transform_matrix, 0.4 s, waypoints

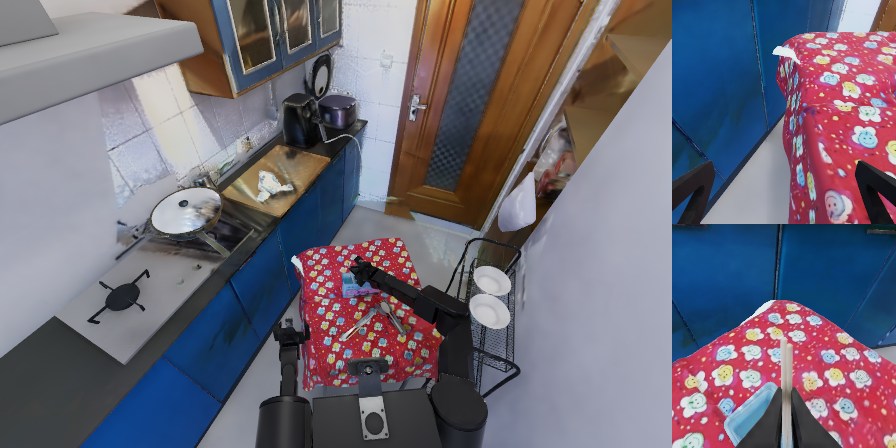R 642 -31 178, 66 63 -41, 71 -69 10, 6. L 438 241 97, 92 2 -39, 2 -100 0, 99. Camera -116 79 1253, 70 -4 -71, -7 -100 -1
right matrix: 0.222 0.714 0.664 0.642 0.356 -0.693 0.626 -0.031 0.908 0.097 -0.408 0.178; gripper: 0.006
left matrix: 0.394 0.018 0.919 0.438 0.003 -1.000 0.018 0.241 0.919 -0.004 -0.394 0.097; gripper: 0.099

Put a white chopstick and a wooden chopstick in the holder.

right matrix: 0.245 0.712 0.658 0.641 0.356 -0.697 0.623 -0.029 0.902 0.081 -0.424 0.145; gripper: 0.000
left matrix: 0.393 0.018 0.919 0.439 0.004 -1.000 0.018 0.241 0.920 -0.003 -0.393 0.100
